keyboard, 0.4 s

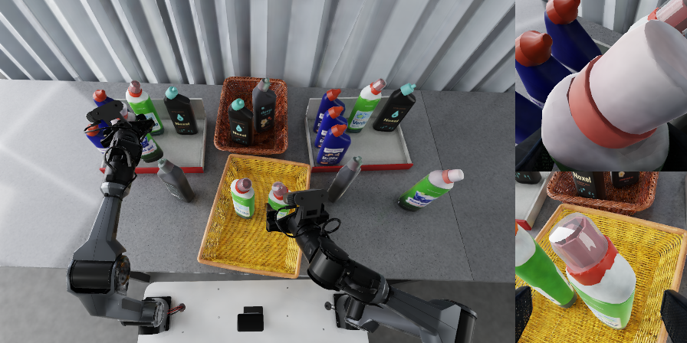R 78 689 240, -26 63 73, 96 16 21, 91. L -368 700 487, -36 58 73, 88 -6 48, 66. Camera 926, 1 90 44, 100 -1 0

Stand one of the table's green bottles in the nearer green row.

R> a8 f31 w10 i5 e6 l3 L> f1 w1 x41
